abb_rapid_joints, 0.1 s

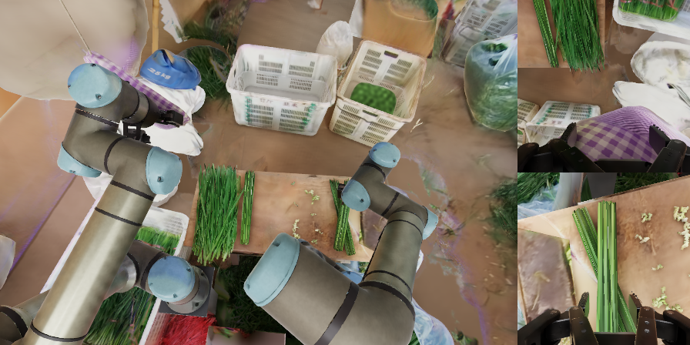R joints 56 -111 138 -118 -90 -20, 321 -306 128, 0 0 -100, 23 97 0, 51. L joints 73 -127 112 -104 -82 -15, 375 313 438, 51 0 -86, -1 100 0, 88. Camera -127 2 1028, 52 3 -85, 8 -100 1
T_ROB_R: MoveAbsJ [56.5,-110.9,137.7,-117.6,-90.4,-19.7], vmax, fine, tool0;
T_ROB_R: g_MoveTo 51.4;
T_ROB_L: MoveAbsJ [72.7,-127.0,111.5,-104.3,-81.9,-14.8], vmax, fine, tool0;
T_ROB_L: g_MoveTo 87.6;

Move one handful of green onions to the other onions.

T_ROB_R: MoveAbsJ [56.4,-109.3,139.4,-120.9,-90.4,-19.8], vmax, fine, tool0;
T_ROB_R: g_MoveTo 51.6;
